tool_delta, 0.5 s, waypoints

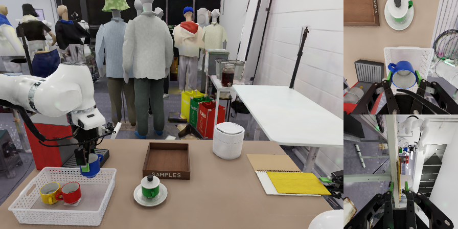R 633 617 714, -100 -1 3, 1 -100 0, 34. L -279 464 622, -1 100 -1, 5 -1 -100, 67. Camera 624, 1 40 92, 100 -1 0

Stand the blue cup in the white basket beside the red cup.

R500500507500500500499 L498515561501500509460
